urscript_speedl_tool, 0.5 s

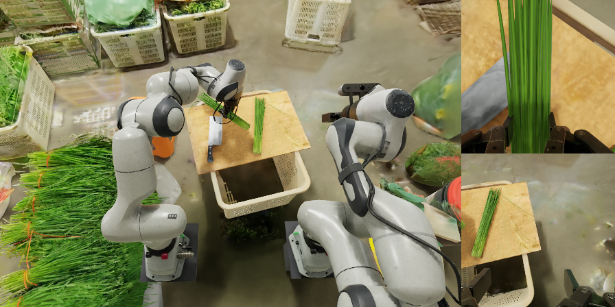R 394 798 555, 1 88 48, 100 -3 2, 88. L -6 1127 816, -9 100 5, 66 2 75, 42. Camera 1205, 0 89 46, 100 0 0

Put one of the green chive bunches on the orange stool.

speedl(in_tool([0.000, 0.000, 0.000, 0.00, 0.00, 0.00]), a=5) # right
rq_move(0) # right
speedl(in_tool([0.115, -0.090, 0.018, -0.04, -0.01, 0.40]), a=5) # left
rq_move(250) # left
